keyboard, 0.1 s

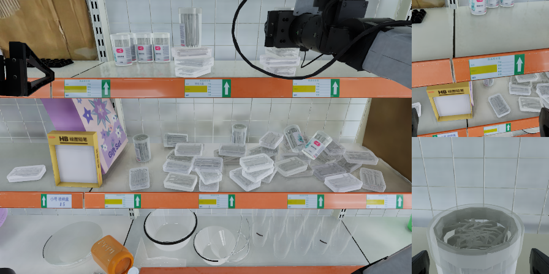R 177 33 608, -12 -2 99, 99 -1 12, 80. L -291 88 383, 14 33 93, 99 0 -15, 98. Camera 438, 0 46 89, 100 0 0

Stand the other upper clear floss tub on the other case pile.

R> d1 r2 s20
